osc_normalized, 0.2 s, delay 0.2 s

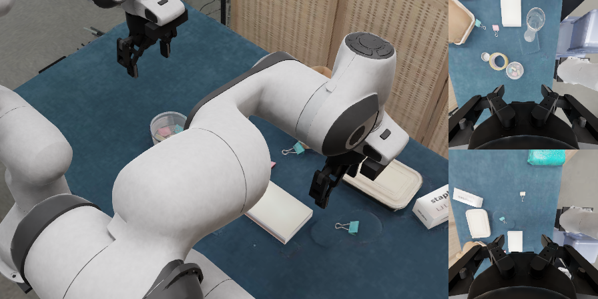R 330 -244 304, -2 -2 -100, -100 -3 2, 85. L 323 249 292, -4 -1 -100, -100 -2 4, 85. Camera -255 -526 1178, 45 43 -78, 69 -72 0

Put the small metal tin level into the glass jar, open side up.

[0.000, 0.000, 0.000, 0.000, 0.000, 0.000, -1.00, 0.145, -0.057, -0.106, 0.001, 0.006, 0.136, -1.00]
